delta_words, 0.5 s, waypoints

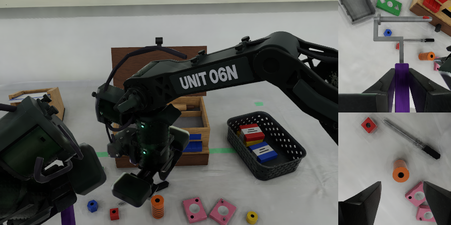R -27 462 340, 0 100 0, 50 0 87, 53. L -164 375 244, 14 87 48, 86 -35 37, 16. Camera 561, 0 62 78, 100 0 0

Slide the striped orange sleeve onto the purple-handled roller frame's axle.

R right 3 down 56 near 2 tipaway 0 open 1 L right 0 close 15
